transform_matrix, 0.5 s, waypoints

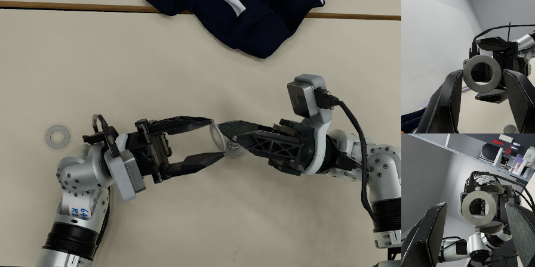R 309 -30 153, 19 91 36, 32 29 -90, 52. L 304 -1 150, 14 -93 33, -88 -27 -39, 35. Camera 241 10 683, 13 0 -99, -3 -100 0
right matrix: 0.928 0.321 0.191 0.309 -0.288 0.290 0.913 -0.030 0.238 -0.902 0.362 0.153; gripper: 0.052
left matrix: -0.454 -0.880 0.141 0.304 0.240 -0.273 -0.932 -0.001 0.858 -0.389 0.335 0.150; gripper: 0.035

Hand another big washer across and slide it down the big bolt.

right matrix: 0.929 0.322 0.185 0.304 -0.287 0.309 0.907 -0.019 0.234 -0.895 0.380 0.159; gripper: 0.053
left matrix: -0.474 -0.871 0.126 0.303 0.262 -0.276 -0.925 -0.002 0.841 -0.405 0.359 0.158; gripper: 0.000
